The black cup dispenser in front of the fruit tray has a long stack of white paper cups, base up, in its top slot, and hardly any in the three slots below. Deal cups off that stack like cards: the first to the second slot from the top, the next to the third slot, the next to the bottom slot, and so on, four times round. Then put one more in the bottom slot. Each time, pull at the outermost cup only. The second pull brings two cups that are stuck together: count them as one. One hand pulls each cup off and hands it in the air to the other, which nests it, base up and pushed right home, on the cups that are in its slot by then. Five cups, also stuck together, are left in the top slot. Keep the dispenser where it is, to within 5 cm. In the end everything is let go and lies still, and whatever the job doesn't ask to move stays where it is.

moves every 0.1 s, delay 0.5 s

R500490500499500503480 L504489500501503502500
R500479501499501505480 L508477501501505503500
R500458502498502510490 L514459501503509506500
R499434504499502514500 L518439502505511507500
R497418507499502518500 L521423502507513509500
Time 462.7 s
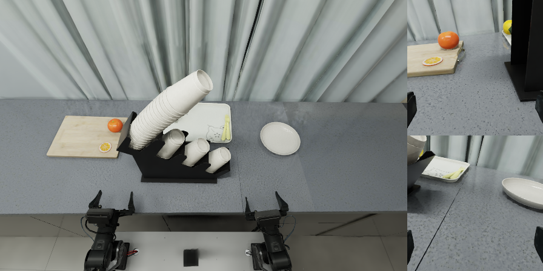C556 R563701320496517598598481507106 L421699323495512599599513504106

R496415509498502520500 L522417502508514510500
R495416512497502520500 L522414503508514511500
R494417515497502520500 L521414505508513511500
R490419518496500520500 L520413508508511510500
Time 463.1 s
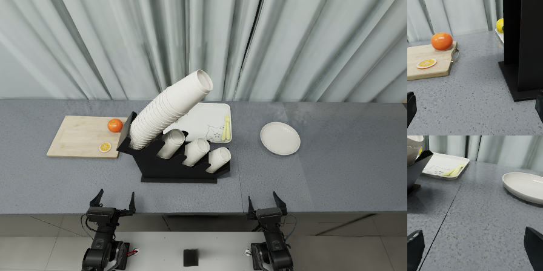C556 R563698321497522597599487506087 L424695323500514599599516497106

R486420519496498520500 L519413509508510510500
R476424519496495520500 L519413513509509509500
R467428517496491519500 L519414517509507510500
R459433515495489517500 L526419519509507510500
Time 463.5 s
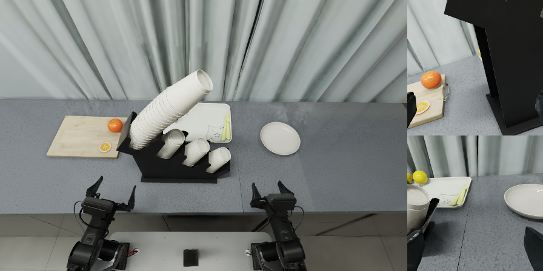C556 R562675324495527596600509503087 L432672324515509598594529483106

R454437512495488517500 L532423518510508509500
R456444508495489515500 L537439513508509508500
R474460503499494509500 L530451506508505504500
R477463501499495508500 L535451503508505503500
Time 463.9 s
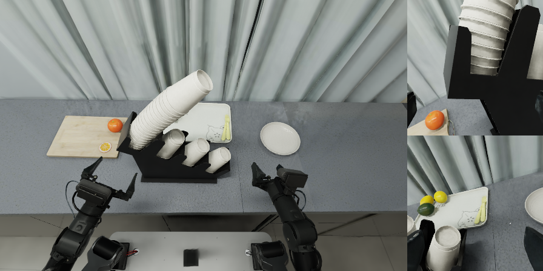C556 R556654331486533594595532503087 L440647327526505597588541475106

R482469500500496506500 L540444506511502503500
R486468497502496506500 L547440508512500504500
R494473495504498504500 L544447512512495504500
R500477495505499503500 L536453515513490503500
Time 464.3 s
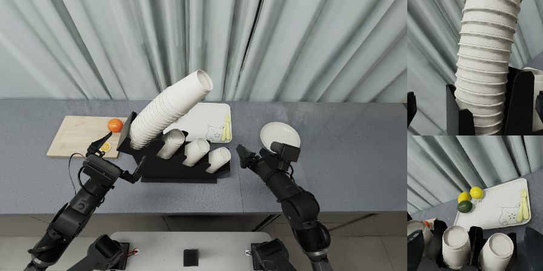C556 R540640336467538587586549511087 L453629333537503593578553467106

R502479494505500503500 L522463515511487502500
R503480493505500502500 L506465513511486500500
R504479494506500502500 L490469507508489497500
R504479494506500501500 L480472503506491495500
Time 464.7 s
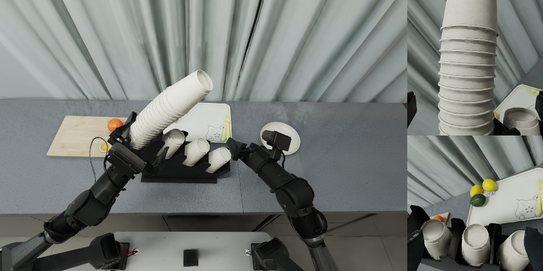C556 R533637339461541582583554512087 L472617335544499590571562466106

R503483495505500501500 L474474500505493494500
R503489496504500500500 L473474499505493494500
R502494497 L473475499505493494500
R502496498 L473475499505493494500
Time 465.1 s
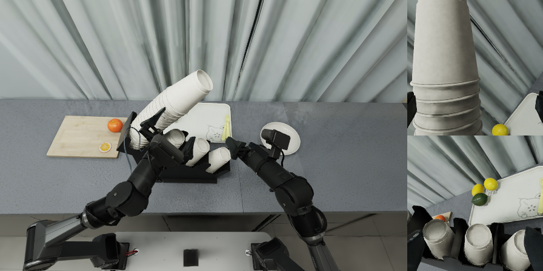C556 R532636339461541582582555512087 L489613340540495592566571475106

R501497498 L477478498504494495500
R501498499 L483484498502496496500
L491492499501498498500
L497498500
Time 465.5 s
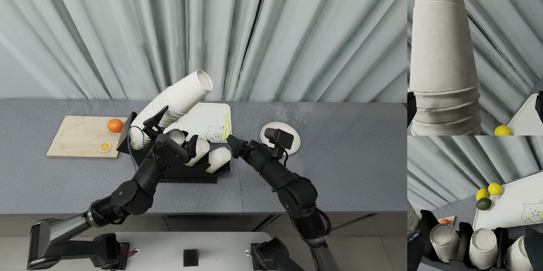C556 R532632338460538583582556514087 L490612340539494592566571477106

hold
L502502500
L501502500
L501502500
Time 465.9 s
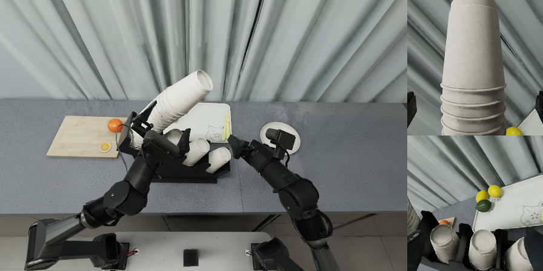C556 R533631338460537584582555514087 L484606340533489594571569483106

L501502500
L501502500
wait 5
L506498508
L511496516501502500500
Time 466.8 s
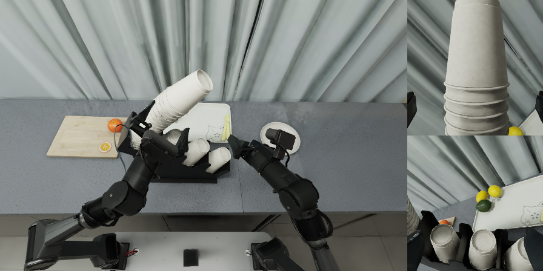C556 R533631338460537584582555514087 L483606340533489594571569483106

L517494528
L522495537
L520496534
L516497528
L510496518
L506495512
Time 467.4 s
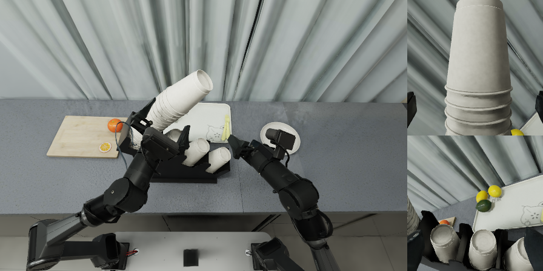C556 R533631338460537584582555514087 L484605343533488594571568484106

L503494506501502498500
L502494502501502498500
L501494499500502497500
L500494499500502497500
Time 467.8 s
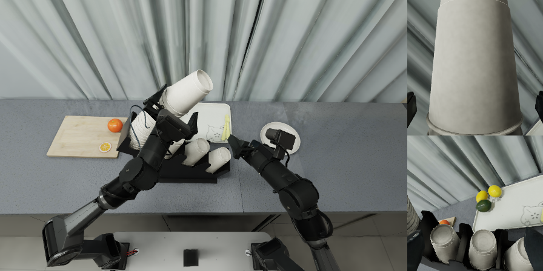C556 R533631338460537584582555514087 L490605355533489594570570484106

L500494499500502497500
L500495498500502497500
L500496498
L500497499
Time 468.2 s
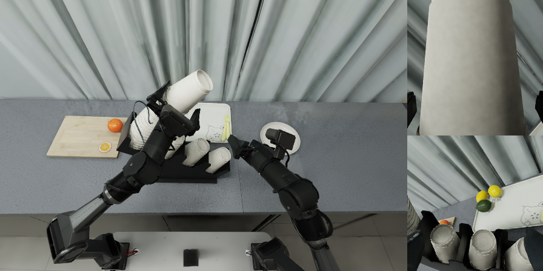C556 R533631338460537584582555514087 L491605357533489594569570484106

L499498499
hold
hold
hold
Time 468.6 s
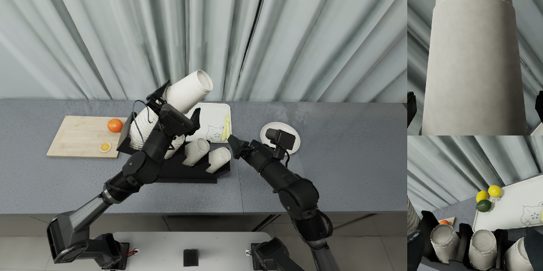C556 R533631338460537584582555514087 L491604357534489594570569483106

L499499500500500500471
L499499500500500500471
L500499499500500500483
L500499499501500500493
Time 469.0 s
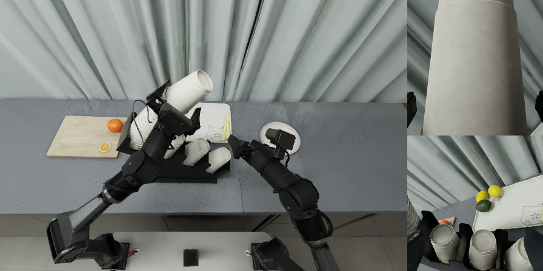C556 R533631338460537584582555514087 L491604357534489593571568482106

L500499499501500500493
L500499499500500500493
R499497500502498501500
R498494501504497502500
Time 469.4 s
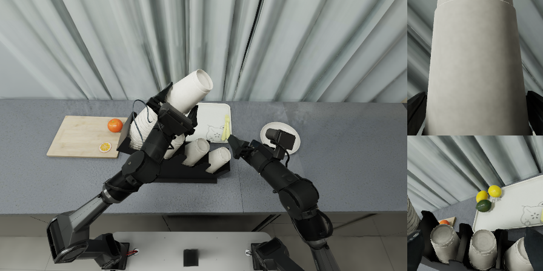C556 R533631338460537584582555514087 L491604357534489593571568482085

R496482499510494505500 L504495499
R494473498514491507500 L508490499
R495467495516490507500 L516481500
R495466491515489507500 L523478502
R496465487514488507500 L527477500501502501490
R496463484514488507500 L527477498504504500490
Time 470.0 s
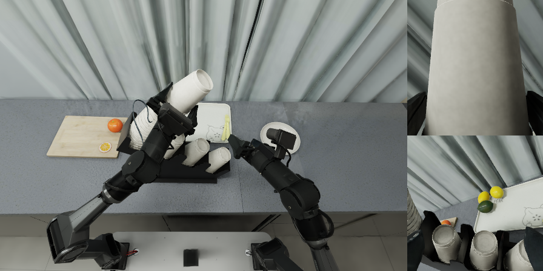C556 R533630338458534584581555518087 L491604357534488593571568482084

R495461477515486507500 L526477497506506500490
R495461473514484507500 L526476496507508499504
R494464471513484507500 L524480493506508500500
R491466471512483506500 L524483489504508502490
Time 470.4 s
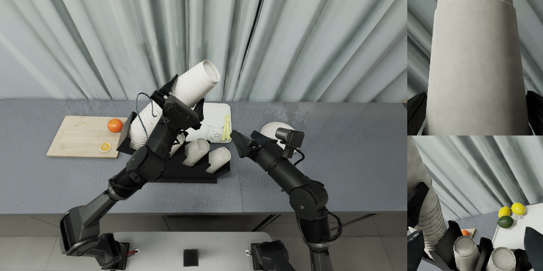C556 R532619337448517584575556535087 L496595356534486593572567483084

R488477481508485505500 L528493474502512508490
R487487490504488504500 L530503461501517514504
R489495496500491504500 L528515453499520518500
R493499501498493504500 L522521450498520520490
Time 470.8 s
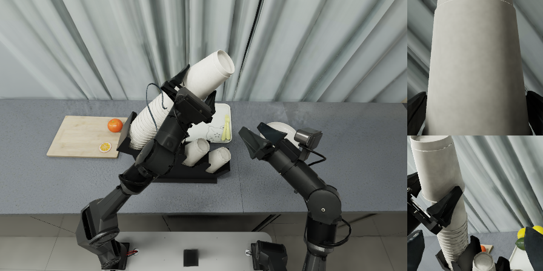C556 R534606332440499580568552551087 L503588356539481590571568484084

R496500503497494504500 L507528459497517519490
R498501504497495504500 L496533468496515517504
R498502504497495504500 L491530482496511513500
R498503505497495504500 L489523491496509510490
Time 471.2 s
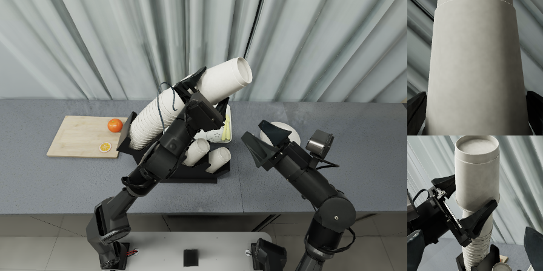C556 R531597325433489574562546563087 L513587347552484584561576477084

R498503505497495503500 L494512496497506505490
R499504505497496502500 L499504497498504501504
R499504503497497501500 L503500496499503498500
R499503501 L504498497500503498490
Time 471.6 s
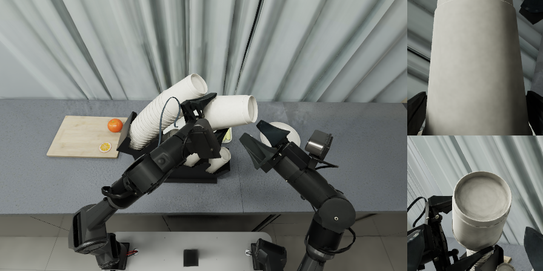C556 R530596324432488573561545565087 L514598334567502574536586465084

R500502500 L504498497500503497490
L503496497500503497504
L503496497500502497500
L502496498500502498490
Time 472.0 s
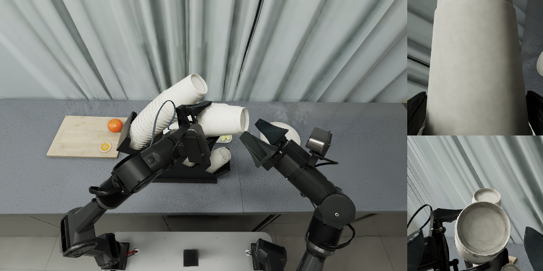C556 R529596325430487571558548566087 L511604334569510572528588461084

L501496498
L501497499500501499504
L500497500
L500498500501500499490
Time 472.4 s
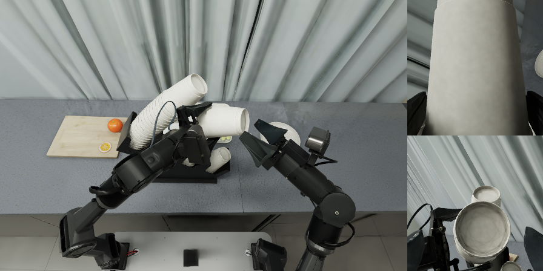C556 R529597325430488570557548566087 L511604333570510571527587460084

hold
L500501500500500500504
L500502501
L500502501500499501490
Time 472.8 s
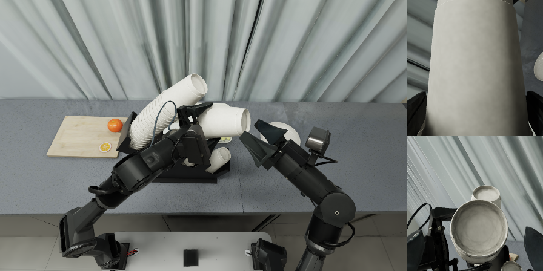C556 R529597325430488570557549566087 L512603333571510570528587459084

L500502500
L500502500499499501504
L500502500
L500502500499500500490
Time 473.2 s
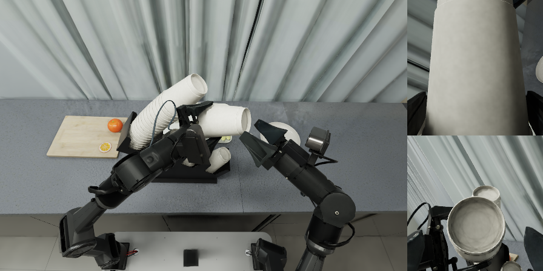C556 R529597325430488570557549566087 L512602333572508569529587460084

hold
L501500500500500500504
hold
R493498508500500500495 L500500500500500500490
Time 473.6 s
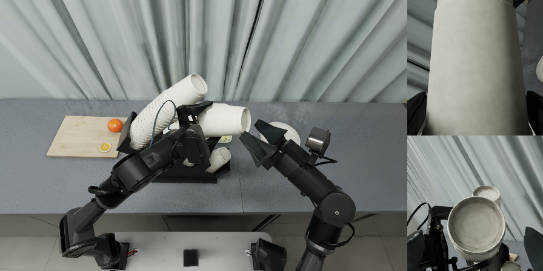C556 R529597325430488570557549566087 L512603333571509570529587460084

R487497515500500500495
R486496518500502500494 L500500500500500500504
R489495518501504500494
R495494510503504500494 L500500500500500500490
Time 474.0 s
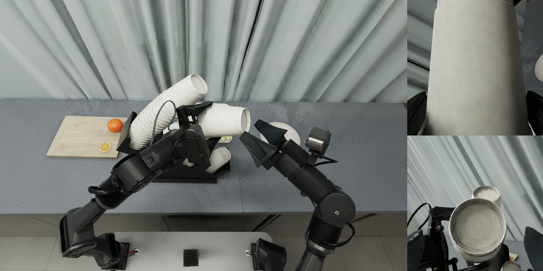C556 R529597325430488570557549566087 L512603333571509570529587460084

R499493503504503499494
R502492498504503499494 L500500500500500500504
R502493496504503499494
R503493496504503499494 L500500500500500500490
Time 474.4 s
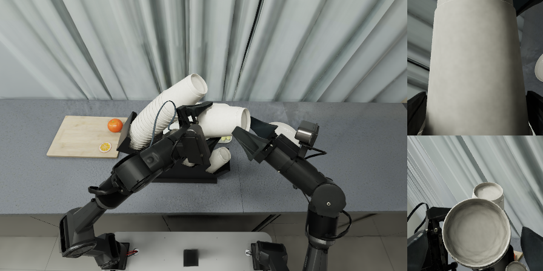C556 R524598329427490568555551566079 L512603333571509570529587459084

R504493497504503499494
R504495499503503499494 L501499500500500500504
R504496500502503499494
R503497501502502499495 L500500500500500500490
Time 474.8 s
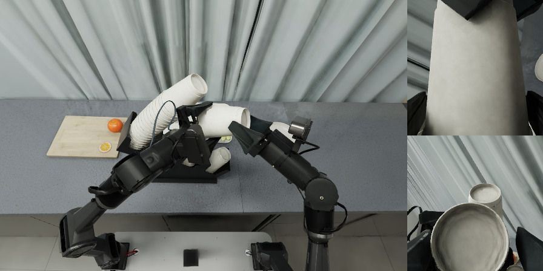C556 R523598332428490568555551566070 L512603333571509570529587460084

R503498502502502500495
R502498501501502500507 L499501500500500500504
R502498501
R502499502 L499501500500500500490
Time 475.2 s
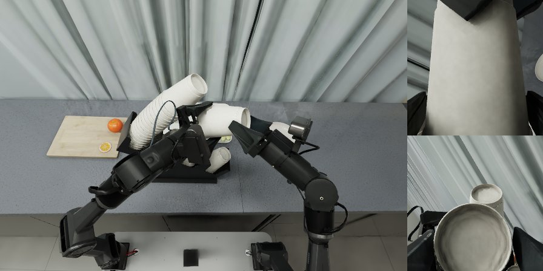C556 R522597331428490568555551566065 L512603333571509570529587460084

R502499502
R501499501
L499501500500500501504
hold
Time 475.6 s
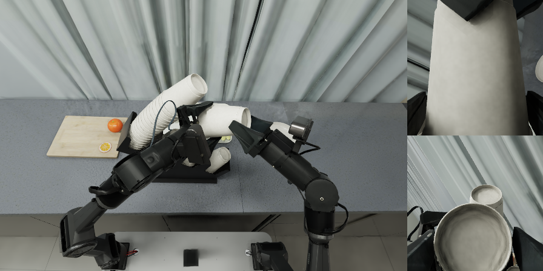C556 R523597331428490569556550566065 L512603333571509570529587460084

L499501500500500501490
hold
L499501499500500501504
L499501499
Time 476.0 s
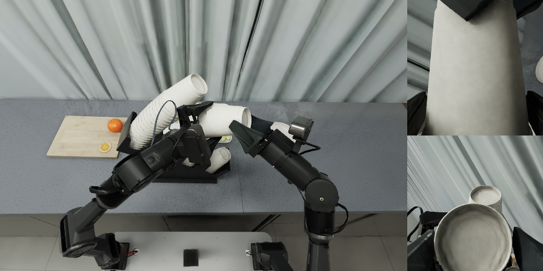C556 R523597332429490569557550566065 L512603333571508570529587460084

L500501500500500501490
L500501500
R501499501500500500490 L498500498500500501522
L497500497500500501522
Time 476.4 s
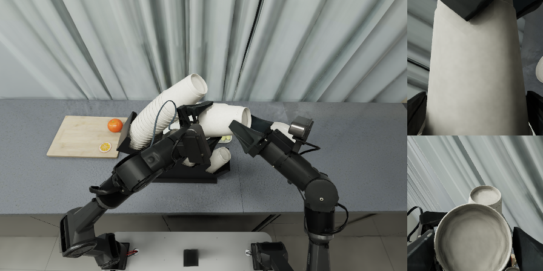C556 R523597332429490569557549566065 L512603333571508570529587460084

R500500499 L488498487500500500514
R493504494499495498490 L483495479
R492514498498492494490 L475498478499497495500
R492522502497490490490 L470502482499494493500
